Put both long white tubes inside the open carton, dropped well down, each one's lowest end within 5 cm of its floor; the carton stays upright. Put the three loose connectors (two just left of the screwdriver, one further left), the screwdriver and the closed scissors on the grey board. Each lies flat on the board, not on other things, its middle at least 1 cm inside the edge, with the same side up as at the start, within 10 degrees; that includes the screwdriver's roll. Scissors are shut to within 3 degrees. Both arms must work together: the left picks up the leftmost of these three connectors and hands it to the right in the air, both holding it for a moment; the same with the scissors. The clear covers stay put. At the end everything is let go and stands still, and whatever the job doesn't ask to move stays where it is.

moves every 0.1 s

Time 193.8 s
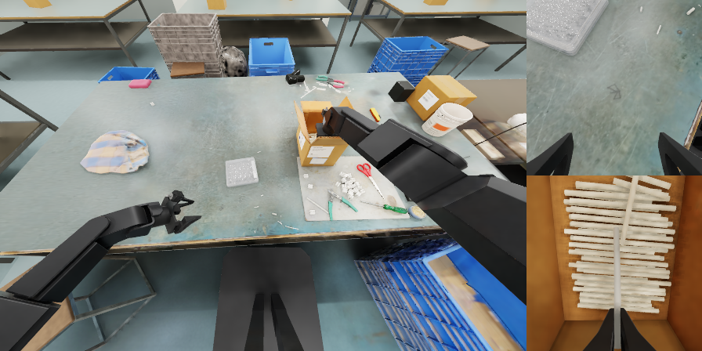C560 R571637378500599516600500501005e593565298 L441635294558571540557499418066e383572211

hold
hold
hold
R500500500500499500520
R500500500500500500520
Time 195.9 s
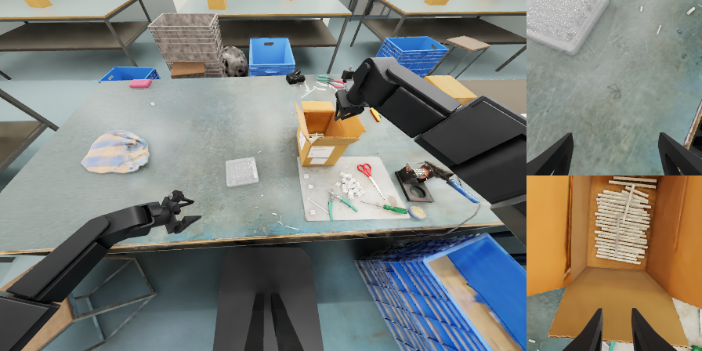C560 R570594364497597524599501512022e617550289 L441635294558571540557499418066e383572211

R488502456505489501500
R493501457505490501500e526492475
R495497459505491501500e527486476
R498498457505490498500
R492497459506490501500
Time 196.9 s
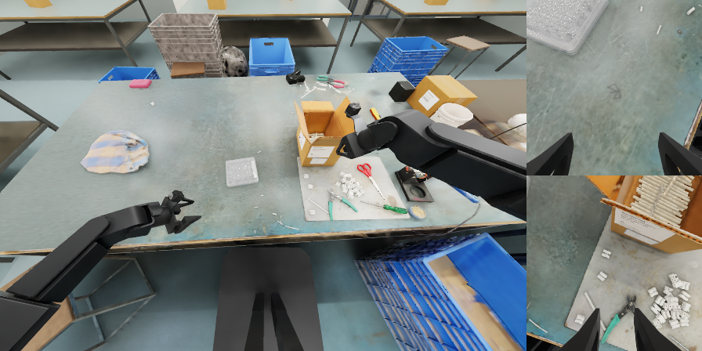C560 R566598331483591538592501539026e635548267 L441635294558571540557499418066e383572211

R496528465503490501500
R497531471503491502500
R499534474503492501500
R500536476502492501500
R502537479502492501500
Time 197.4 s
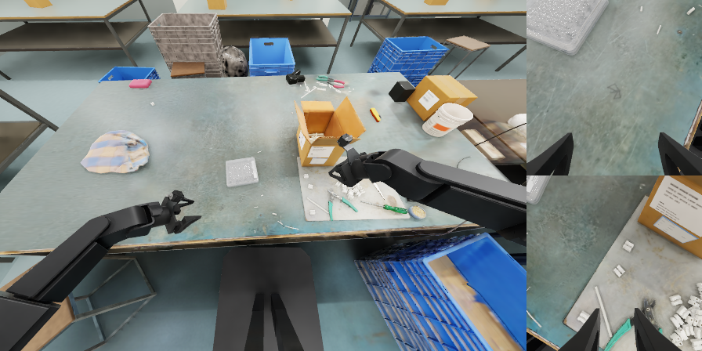C560 R561613319471586542583501555026e638551258 L441635294558571540557499418066e383572211

R507539482502494500500
R509541481501495499500
R507541480501494500500
R506541481501494500500
R507541481501494500500e498514489
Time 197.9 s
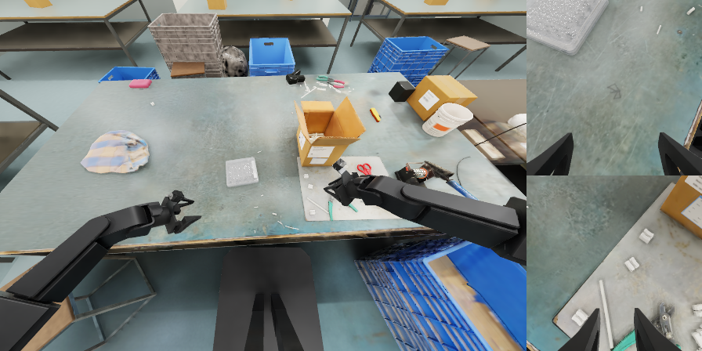C560 R562630312462582544576500565026e638554254 L441635294558571540557499418066e383572211

R505541481501493501500e497515489
R504528487
R503523494501498500500
R500522493502496501500
R501528489500496501500
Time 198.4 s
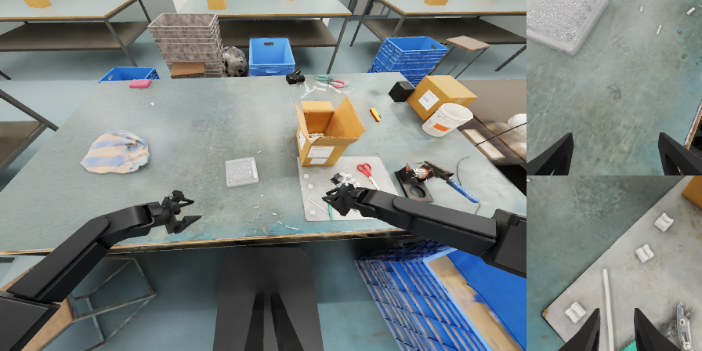C560 R563641308456579544570500571026e637558252 L441635294558571540557499418066e383572211

R501521490499497500500
R502517493500498499500
R500515496501497500500
R500517494
R501516494499498500500
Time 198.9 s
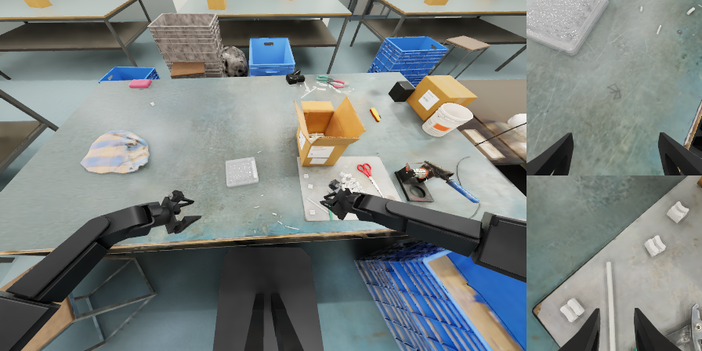C560 R563647307454578543567500574026e635561253 L441635294558571540557499418066e383572211

R501513494
R501513494500498499500
R499513494
R499513494499498500500
R499510494
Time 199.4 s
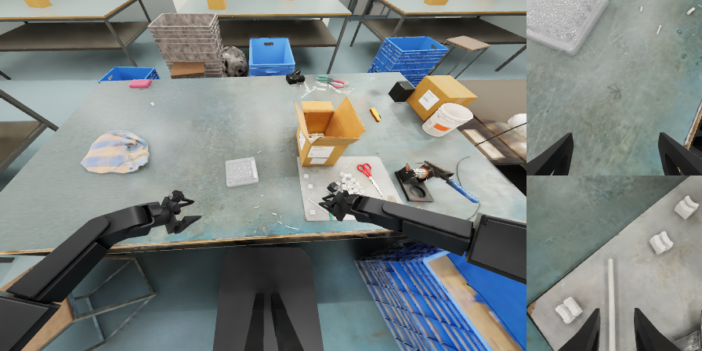C560 R563651307452577542566500575026e634563253 L441635294558571540557499418066e383572211

R501507495
R500504495
R499504495
R499504495
R499504495
R499503496
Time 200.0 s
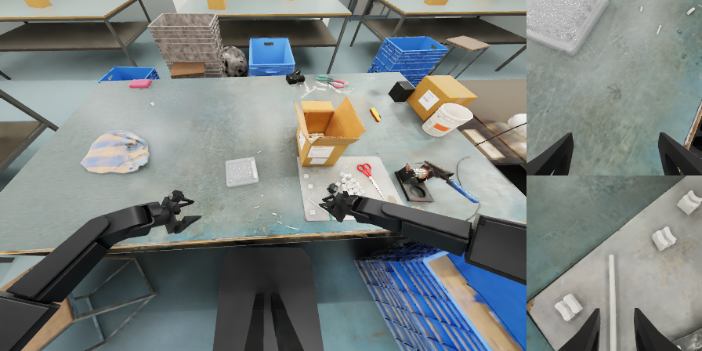C560 R563652306452577542565500576026e634563253 L441635294558571540557499418066e383572211

R500502497
hold
hold
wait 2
R499502501
R497505502
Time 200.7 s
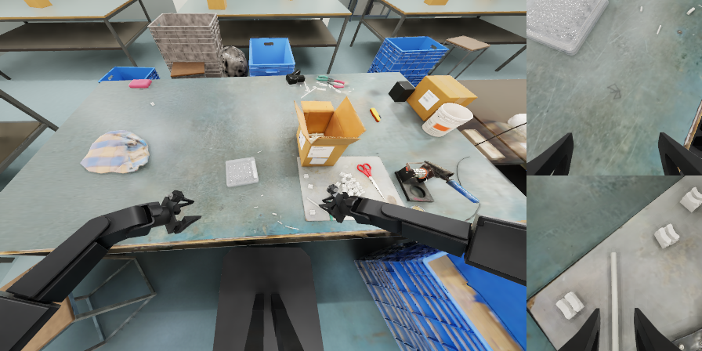C560 R563653306452578541565500576026e634564253 L441635294558571540557499418066e383572211

R495507503500499501500
R495506503
R498505505
R499504506
R497505505
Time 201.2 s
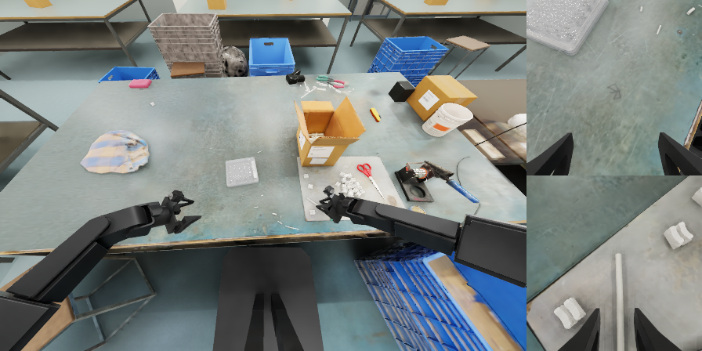C560 R561656306451577540565501576026e632566254 L441635294558571540557499418066e383572211

R496504505
R498502504
R500499504
R501498504
R501498503
R501501504
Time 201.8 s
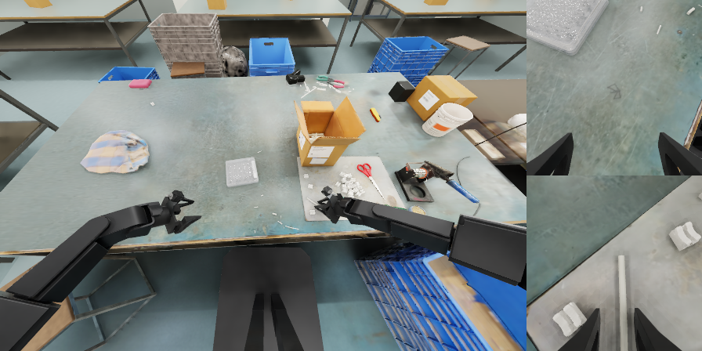C560 R560658306451577540565501576026e631568254 L441635294558571540557499418066e383572211

R501504504
R500506503
R499506503
R499503502
R500502502
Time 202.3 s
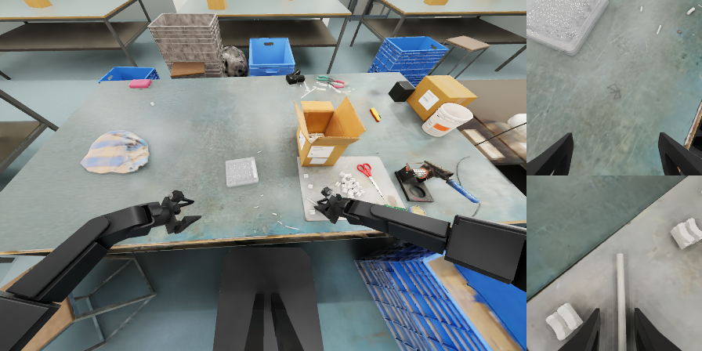C560 R560659306451577541564501577026e630569255 L441635294558571540557499418066e383572211

R500502502
R500502502
R500502502
R500502502
R500502502
R500502502
R500501502
hold
R500500501500499499473
R500500502500499499473
R498500500500499500485
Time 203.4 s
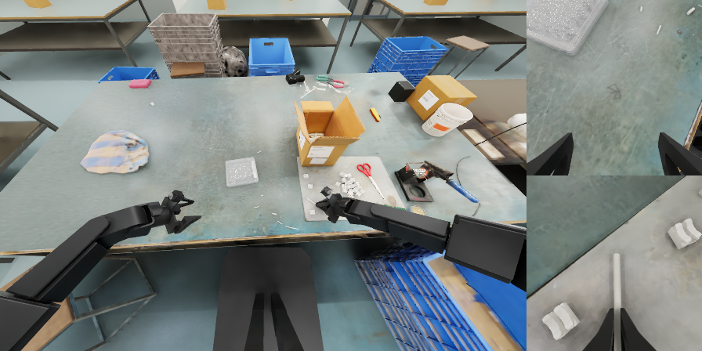C560 R560659307451577541564500577005e630569255 L441635294558571540557499418066e383572211

hold
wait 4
R496482505
R493464509
R493444515500503501496
R499432521501505500496
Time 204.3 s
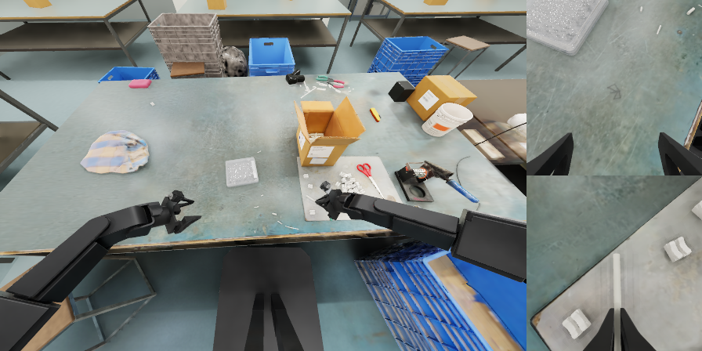C560 R558653307454580538565502576004e631566256 L441635294558571540557499418066e383572211

R501428524502505500496
R499428522501505501496
R499430519501505500496
R500430520502504500496e511479496
R500430519501504500496e509482496
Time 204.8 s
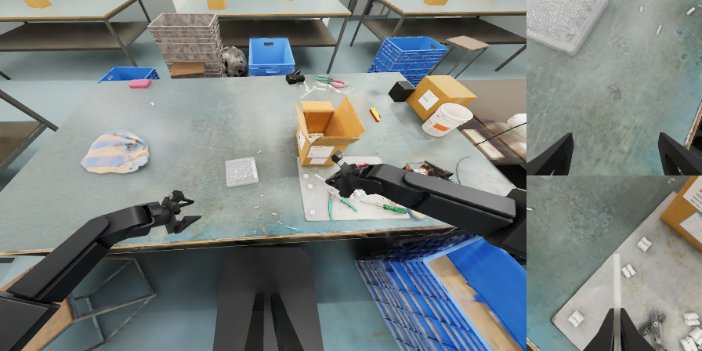C560 R561624317462584539573501569004e637554256 L441635294558571540557499418066e383572211

R501431520501505500496
R502430523502505500496
R504433525502505499496
R505444531501506498496
R505454536500506499496
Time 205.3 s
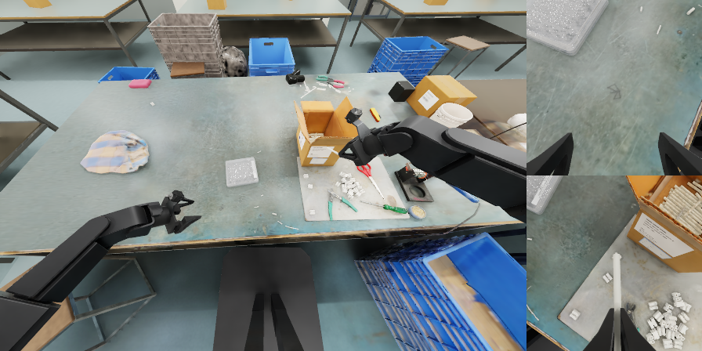C560 R564595329471587539580500560004e638547261 L441635294558571540557499418066e383572211

R502469538500506500496
R506481540499508499496
R509490538498508499496
R509493539498508499496
R511496539497508499496
